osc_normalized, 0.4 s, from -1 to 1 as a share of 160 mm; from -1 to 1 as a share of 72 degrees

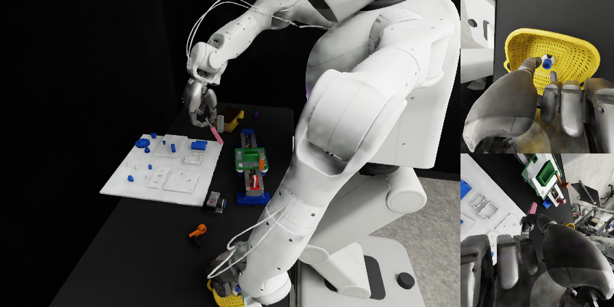R 477 34 224, -41 -9 -91, -87 -25 42, 4, tips -39 -88 191, -39 -98 191, -24 -78 97, -5 -82 91, 16 -87 80. L 296 480 37, -13 3 -99, 96 -24 -14, 33, tips -47 73 197, -45 115 197, -25 77 99, -5 79 94, 14 83 85. Camera 247 833 733, 15 -78 -61, -98 -19 0

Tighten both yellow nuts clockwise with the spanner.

[-0.006, 0.005, -0.001, 0.001, 0.002, 0.000, 1.00, 0.000, 0.000, 0.000, 0.000, 0.000, 0.000, 0.000, 0.000, 0.000, 0.000, 0.000, 0.000, 0.000, 0.000, 0.000, 0.005, -0.003, 0.190, 0.000, 0.001, 0.001, 0.23, 0.000, 0.000, 0.000, 0.000, 0.000, 0.000, 0.000, 0.000, 0.000, 0.000, 0.000, 0.000, 0.000, 0.000, 0.000]
